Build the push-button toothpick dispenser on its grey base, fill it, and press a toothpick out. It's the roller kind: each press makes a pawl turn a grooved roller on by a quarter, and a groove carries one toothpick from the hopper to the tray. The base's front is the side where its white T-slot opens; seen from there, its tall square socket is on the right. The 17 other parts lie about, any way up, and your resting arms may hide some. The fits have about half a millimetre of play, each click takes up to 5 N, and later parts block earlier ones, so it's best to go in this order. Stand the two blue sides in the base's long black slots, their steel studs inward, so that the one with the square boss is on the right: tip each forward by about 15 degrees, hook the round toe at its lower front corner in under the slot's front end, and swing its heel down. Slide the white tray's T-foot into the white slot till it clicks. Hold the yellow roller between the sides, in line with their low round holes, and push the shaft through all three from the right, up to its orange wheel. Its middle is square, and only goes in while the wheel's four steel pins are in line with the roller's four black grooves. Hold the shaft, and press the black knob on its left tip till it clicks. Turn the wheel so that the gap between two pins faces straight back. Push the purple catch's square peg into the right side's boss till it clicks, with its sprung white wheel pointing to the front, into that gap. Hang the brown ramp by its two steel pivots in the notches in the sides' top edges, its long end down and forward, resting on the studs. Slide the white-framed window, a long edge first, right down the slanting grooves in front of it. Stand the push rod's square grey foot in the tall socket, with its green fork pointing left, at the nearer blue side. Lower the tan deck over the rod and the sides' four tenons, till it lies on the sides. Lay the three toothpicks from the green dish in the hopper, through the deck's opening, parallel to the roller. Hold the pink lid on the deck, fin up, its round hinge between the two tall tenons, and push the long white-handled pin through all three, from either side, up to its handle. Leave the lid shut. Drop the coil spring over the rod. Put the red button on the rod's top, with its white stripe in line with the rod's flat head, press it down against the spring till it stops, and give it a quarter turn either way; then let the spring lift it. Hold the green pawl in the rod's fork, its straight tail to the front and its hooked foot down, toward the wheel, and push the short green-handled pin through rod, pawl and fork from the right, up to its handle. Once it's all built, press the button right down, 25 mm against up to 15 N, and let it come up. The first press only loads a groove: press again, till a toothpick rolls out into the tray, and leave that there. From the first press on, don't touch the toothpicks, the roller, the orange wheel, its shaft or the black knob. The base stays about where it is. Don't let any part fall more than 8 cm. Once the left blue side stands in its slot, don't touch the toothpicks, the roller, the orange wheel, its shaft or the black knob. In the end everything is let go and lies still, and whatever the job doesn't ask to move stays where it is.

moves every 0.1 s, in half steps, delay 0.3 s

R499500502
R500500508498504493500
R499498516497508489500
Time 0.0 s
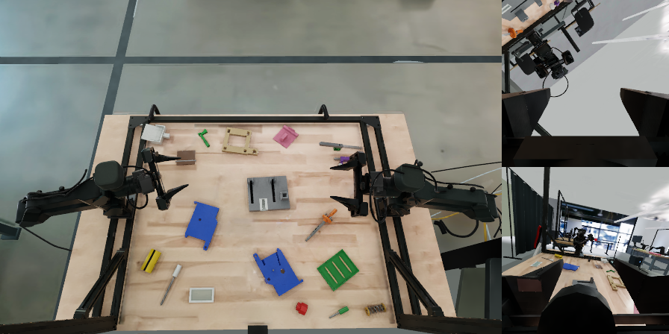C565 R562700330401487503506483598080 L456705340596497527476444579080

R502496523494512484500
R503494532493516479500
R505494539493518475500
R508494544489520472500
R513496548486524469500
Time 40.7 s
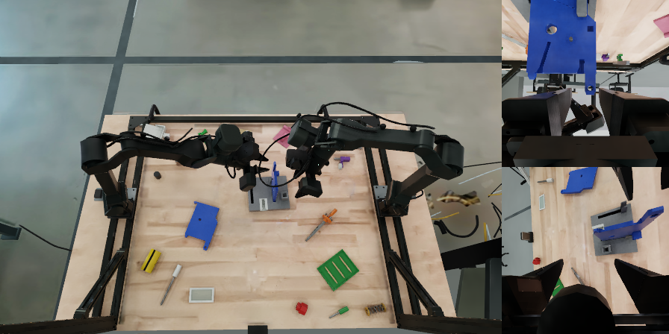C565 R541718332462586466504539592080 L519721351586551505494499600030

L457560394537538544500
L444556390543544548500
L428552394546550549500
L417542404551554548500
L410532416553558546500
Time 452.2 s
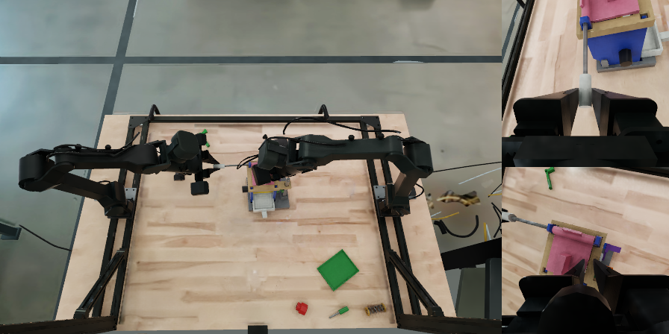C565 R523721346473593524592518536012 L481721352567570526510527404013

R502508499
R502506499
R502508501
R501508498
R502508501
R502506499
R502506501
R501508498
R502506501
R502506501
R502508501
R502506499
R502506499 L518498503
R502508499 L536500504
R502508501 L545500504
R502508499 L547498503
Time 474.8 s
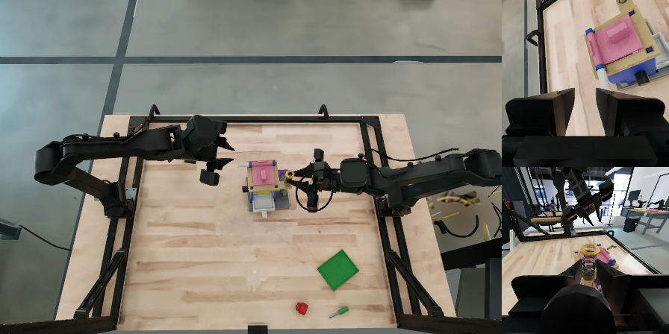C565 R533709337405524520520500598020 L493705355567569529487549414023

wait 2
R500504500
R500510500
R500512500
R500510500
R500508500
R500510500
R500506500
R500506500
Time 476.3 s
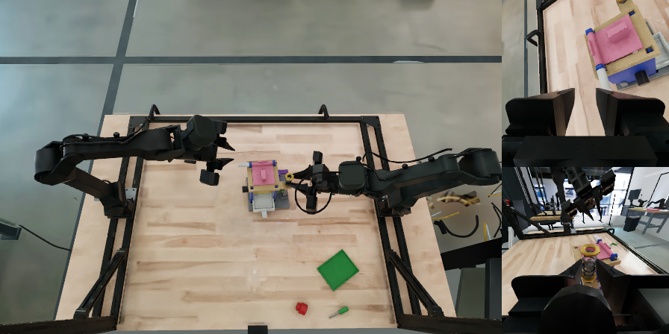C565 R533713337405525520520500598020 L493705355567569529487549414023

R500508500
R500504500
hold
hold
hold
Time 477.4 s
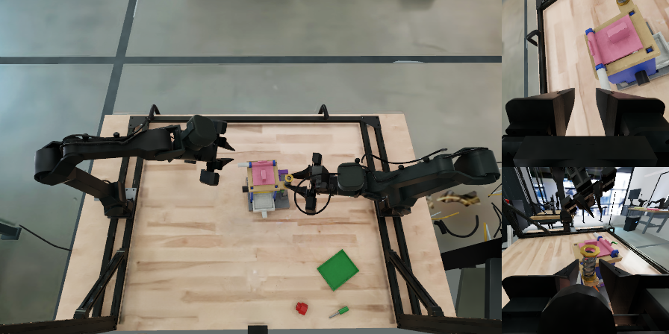C565 R533716337405525520520500598030 L493705355567569529487549414023

R504498499
R509498498
R511498497
R511500499
R511498497
R511498497
R511500499
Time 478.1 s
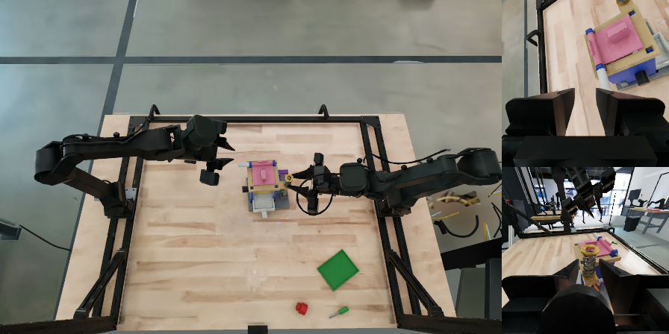C565 R534715336405524519520500598031 L493705355567569529487549414023

R509498498
R511498499
R511498499
R511498499
R509498498
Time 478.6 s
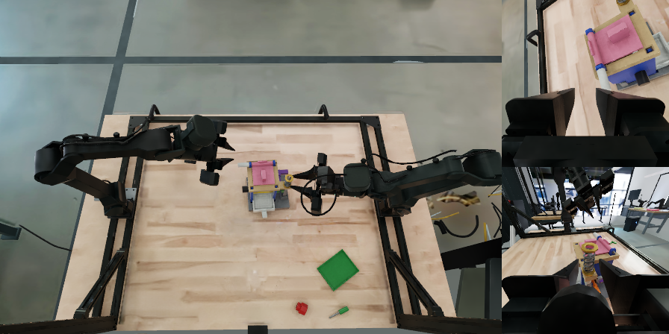C565 R537715336405524519520500598031 L493705355567569529487549414023

R507498498
R504500499
hold
hold
hold
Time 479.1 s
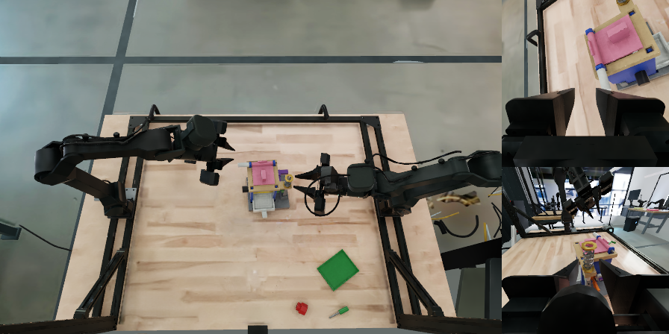C565 R539714336405524519520500598031 L493705355567569529487549414023

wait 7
R505496497500500500519
R509494496500500500519
R512494495500500500512
R509496496
R507498496
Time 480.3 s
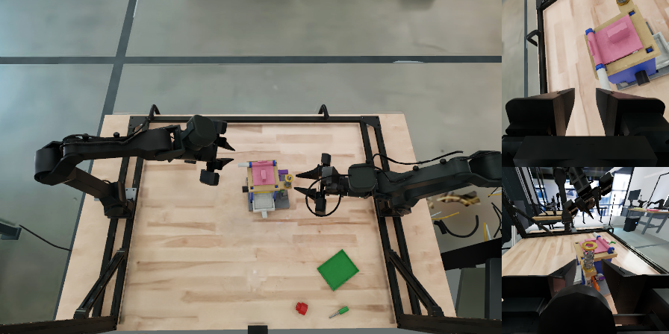C565 R540714335405524519520500598042 L493705355567569529487549414023

R507494496
R507496498
R507498498
R507496496
R507496496
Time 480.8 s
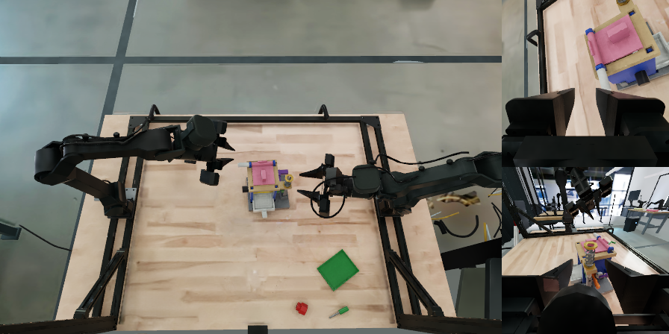C565 R542712334405524519520500598049 L493705355567569529487549414023

R507496498
R507494496
R509496496
R507496496
R505494497
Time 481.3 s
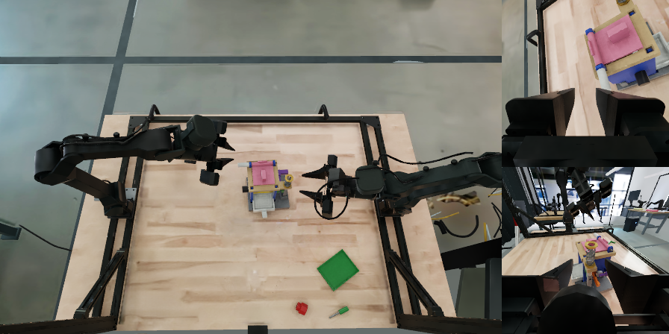C565 R544711333405524519520499598049 L493705355567569529487549414023

R502498499
hold
hold
hold
hold
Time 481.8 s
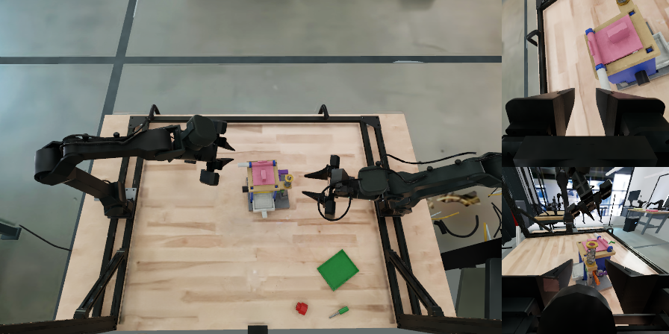C565 R545711332405524519520499598049 L493705355567569529487549414023

R499500498499500498500
R494500492495500496500
R487508482490500491500
R481512474485500485500
R477516464482500482500
R473520455481502480500
R470524444480504476500
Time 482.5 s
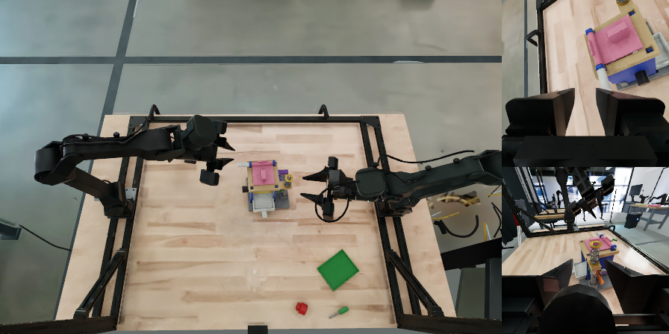C565 R543711330406529518520503598049 L493705355567569529487549414023

R471526434481506474500
R474530424483508472500
R478534417485510473500
R482536410489512474500
R491540402495512476500
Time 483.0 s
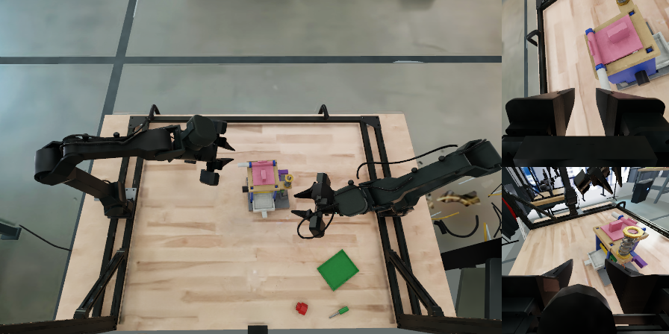C565 R537717316414549515525514596049 L493705355567569529487549414023

R498540398500514479500
R506540393502514484500
R514540392506512487500
R523540392509510492500
R530540394511510497500
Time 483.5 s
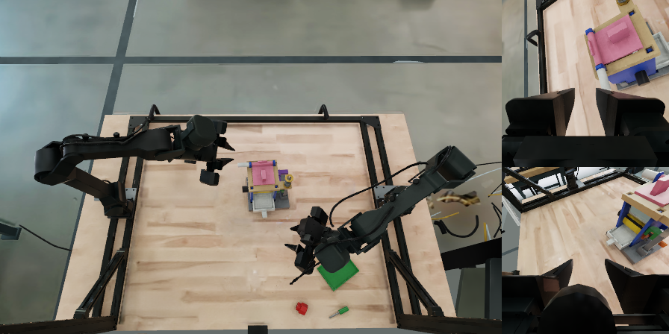C565 R534726292428566521538512592049 L493705355567569529487549414023

R535538398513508504500
R543536402512504508500
R547534407512502510500
R549532416511500512500
R547530424511498513500
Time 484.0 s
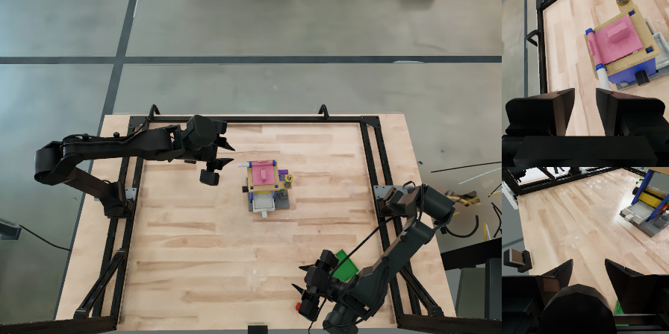C565 R541736266432565533546503589049 L493705355567569529487549414023

R543526435509496513500
R542522448507496512500
R535518458503496511500
R526512468502496509500
R513506483
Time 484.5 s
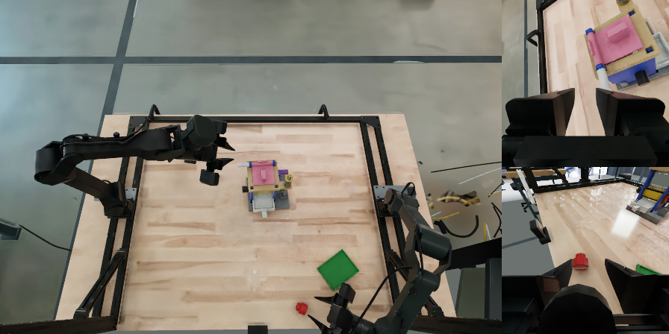C565 R553744247425554537544499590049 L493705355567569529487549414023

R505502495
hold
hold
hold
hold
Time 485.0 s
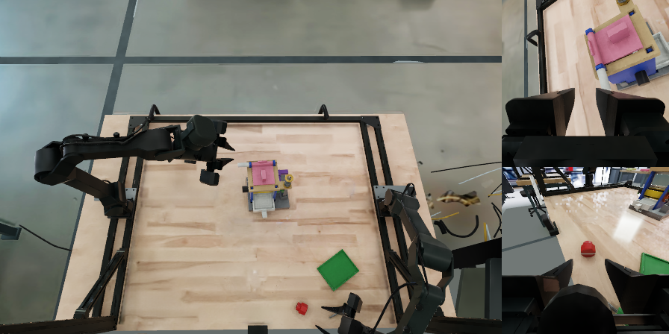C565 R557746242421550536542501591049 L493705355567569529487549414023

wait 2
R491506504
R483512508
R488508507
R488508505
R488508507
R488508507502500501500
R488508505
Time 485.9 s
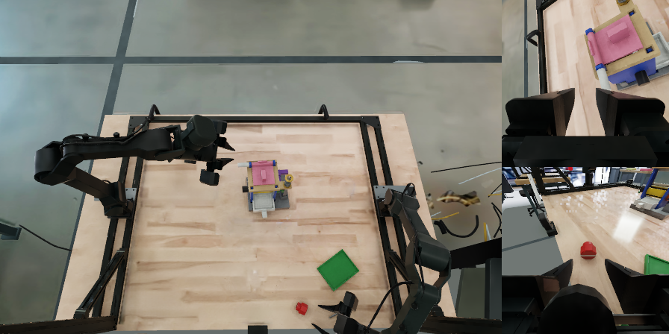C565 R555748243421550537542500591049 L493705355567569529487549414023

R488506505
R487506509
R491506504
R493504504
R493504504
